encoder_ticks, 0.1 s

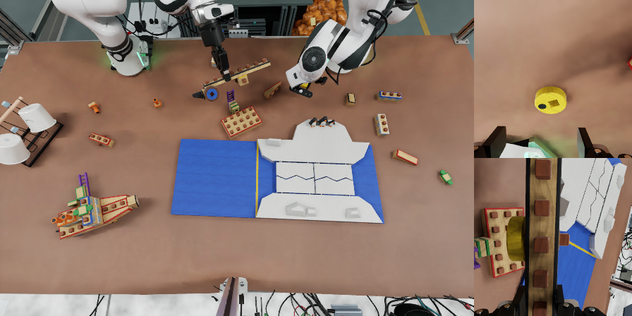R joints 0 -22 65 -145 -33 165 -14, 276 -23 254, 60 29 -75, 68 31 66, 32. L joints -50 -4 6 -157 -9 121 -10, 152 333 88, -47 23 -85, -45 -89 1, 74. Camera 826 30 936, -33 -2 -94, 0 100 -2
2050,1802,2786,395,1667,3930,1884,32,1477,1997,2119,263,1942,3428,1931,74

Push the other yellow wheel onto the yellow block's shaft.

2074,1669,2776,320,1685,3953,1957,0,1476,1999,2115,264,1944,3442,1912,75
